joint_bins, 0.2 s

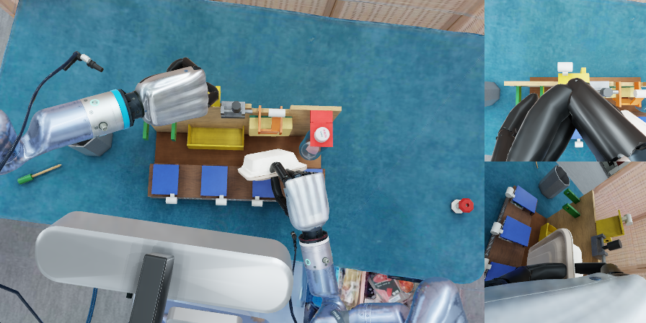R joints 35 -93 2 -113 -85 96 -37, 355 -77 278, 36 80 -47, 67 13 73, 6, tips -10 97 100, -33 106 139, -35 76 91, -47 74 74, -60 69 60. L joints -85 -26 -5 -96 124 36 -17, 463 95 428, 43 5 -90, 13 -99 0, 54, tips 12 88 129, 30 128 149, 31 83 91, 43 85 73, 56 79 58. Camera 228 -37 1107, 17 3 -98, 16 -99 0

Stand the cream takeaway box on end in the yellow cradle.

142 109 139 140 133 121 119 0 128 128 128 128 128 128 128 128 128 128 128 128 128 128 128 128 128 128 128 128 128 128 128 128 128 128 128 128 128 128 128 128 128 128 128 128 128 128
